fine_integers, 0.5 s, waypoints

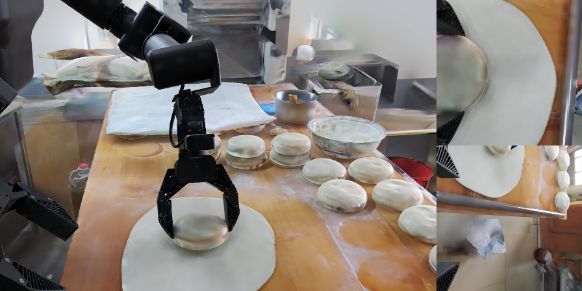R 246 -471 163, 71 10 -70, 14 -99 0, 108. L 379 -200 6, 8 -46 -88, -98 -17 1, 102. Camera 389 -865 487, 3 92 -40, 100 -3 0
24594,-47093,16254,-28332,-2018,-12015,10800,37943,-20047,552,21279,-17831,5255,10165

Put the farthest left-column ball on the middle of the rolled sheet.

24590,-47093,16238,-28343,-2019,-12028,10768,37918,-20181,442,21257,-17861,5270,10800
